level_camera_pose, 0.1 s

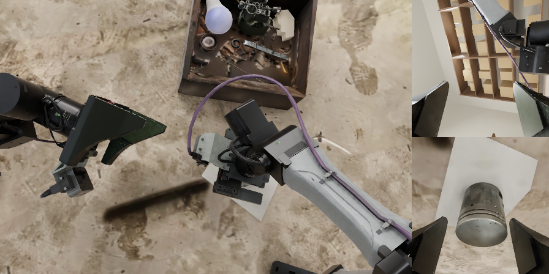R 233 816 112, -12 99 0, 23 3 97, 83. L 8 566 143, 86 -27 -43, 37 91 17, 86. Camera 866, 17 96 23, 99 -17 0
R558704278488599500523503597083 L502641286586473457537591517086

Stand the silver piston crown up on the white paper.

R560692277490599496523506597083 L502641286586473457537591516086
